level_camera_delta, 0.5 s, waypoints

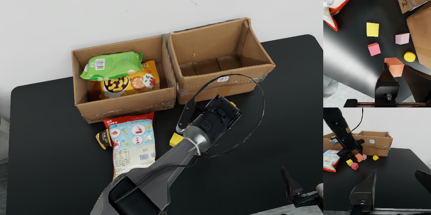R 346 606 143, -19 38 91, 97 -5 23, 100. L 144 693 271, 10 98 20, 41 -22 89, 35. Camera 800, 0 89 45, 100 0 0

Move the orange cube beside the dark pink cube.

R500500500 L550576459493507505492
